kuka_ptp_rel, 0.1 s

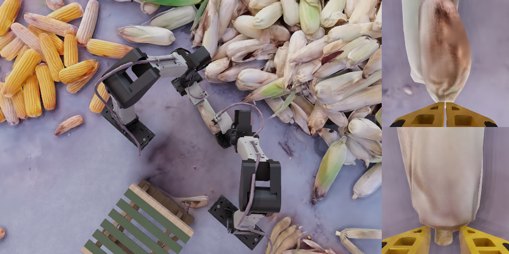R joints 39 116 50 -15 -19 -32, 216 -20 39, -10 35 -93, 94 -26 -20, 23. L joints -10 105 49 -35 12 94, 262 192 76, -5 -19 -98, -97 24 1, 0. Camera 78 4 1186, 7 8 -99, 66 -75 -1

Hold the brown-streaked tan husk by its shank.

R: PTP_REL {A1 -0.28, A2 -0.22, A3 0.01, A4 -0.22, A5 0.69, A6 0.11}
R: GRIP(55.7)
L: PTP_REL {A1 0.04, A2 -0.03, A3 0.13, A4 0.01, A5 0.01, A6 0.14}
